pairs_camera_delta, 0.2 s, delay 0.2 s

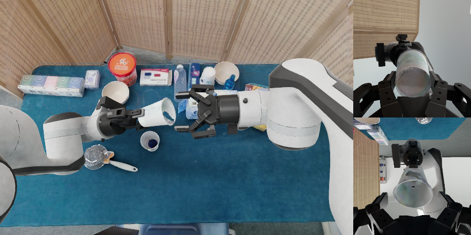R 3 -15 551, -98 4 19, -3 93 -35, 85. L -84 -2 584, 87 -17 -47, -50 -32 -81, 55. Camera 858, 1 -36 -93

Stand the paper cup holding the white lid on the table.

R: position x=-8 y=+13 z=+32 rotation rx=+0.0 ry=-19.6 rz=+6.9 grip=+1 | L: position x=+0 y=+0 z=+0 rotation rx=+0.1 ry=+0.1 rz=+0.0 grip=+1
